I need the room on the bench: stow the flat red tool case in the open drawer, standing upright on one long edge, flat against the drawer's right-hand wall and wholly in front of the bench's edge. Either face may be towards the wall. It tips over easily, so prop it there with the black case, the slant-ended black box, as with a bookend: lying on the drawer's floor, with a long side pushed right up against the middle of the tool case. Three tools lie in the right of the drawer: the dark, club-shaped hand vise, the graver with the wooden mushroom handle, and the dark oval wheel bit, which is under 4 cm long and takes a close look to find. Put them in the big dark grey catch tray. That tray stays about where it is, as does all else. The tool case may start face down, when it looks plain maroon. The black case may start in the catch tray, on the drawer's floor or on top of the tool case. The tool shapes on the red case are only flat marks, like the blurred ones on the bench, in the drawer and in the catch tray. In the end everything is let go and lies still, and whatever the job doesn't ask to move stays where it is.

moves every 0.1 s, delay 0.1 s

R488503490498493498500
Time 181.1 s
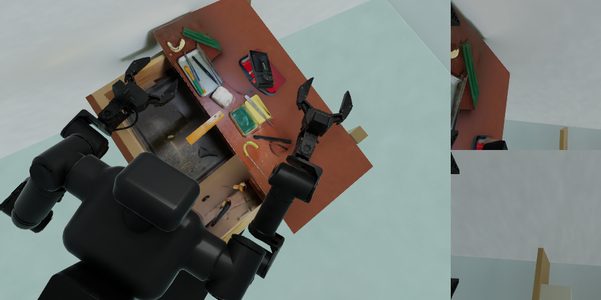C586 R580803329535524590593500464108e518801191 L454812341560528575578501437108e362785225

R477506480496486495500
R467512466494480492490e527484441
R459515458493476490490e530476434
R455519454491473489485
R454519454491473490490
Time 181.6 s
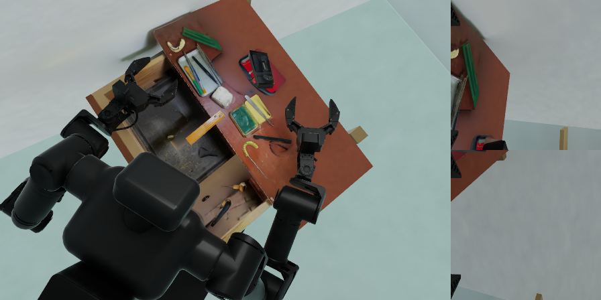C586 R561808313502530595599485502098e527794171 L454812341560528575578501437108e362785225

R455519454492473489488
R455520454492473489492
R455522454491473489488
R455521455491472488491
R455521456492472488488
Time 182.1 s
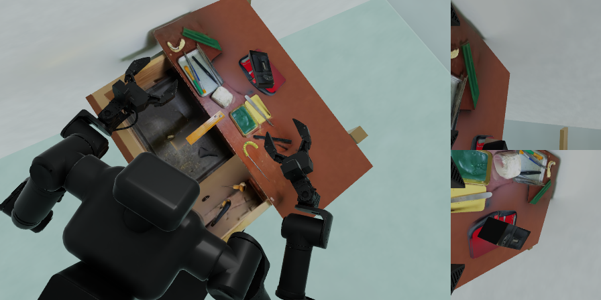C586 R536817290464546581580470552081e539778153 L454812341560528575578501437108e362785225

R456521456492472489491
R456523456492472489488
R455524456492472489491
R454527457492471489488
R455529458492471489491
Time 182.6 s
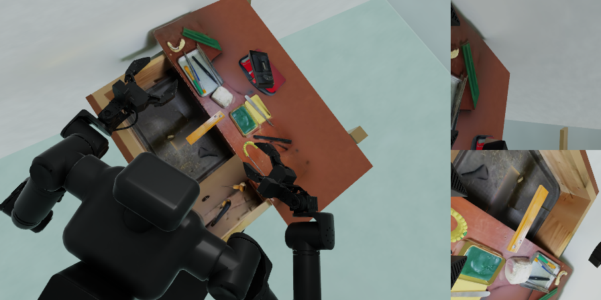C586 R514829268442565548536468587066e549768152 L454812341560528575578501437108e362785225

R458532460492471490488
R460534462492472490492
R464539466492473490489
R464541469493473492492
R467545473493474493489
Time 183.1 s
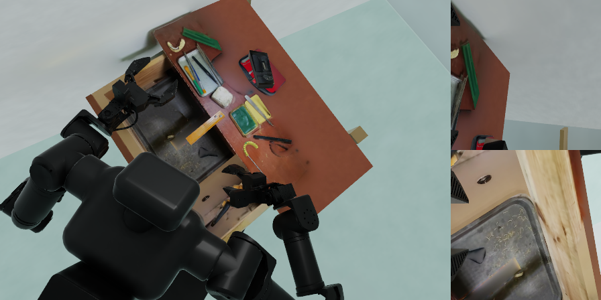C586 R495849247442581506482480596050e554772163 L454812341560528575578501437108e362785225

R469548475493475493492
R470548477493476493489
R470548476493477494492
R475540481494481495492
R481532485495485496495
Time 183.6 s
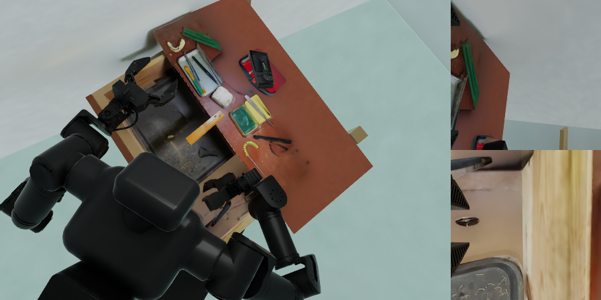C586 R481873233458586473443497582037e545788176 L454812341560528575578501437108e362785225

R490516494497492498500
R497504499
hold
hold
hold
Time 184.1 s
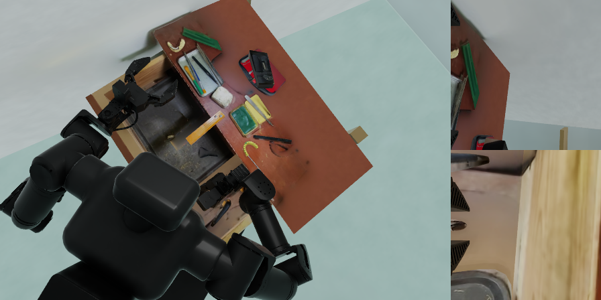C586 R479877232461586468437500578034e542792181 L454812341560528575578501437108e362785225

R500503500
R501506500
R500507500
R500507500
R500507500
R500506501
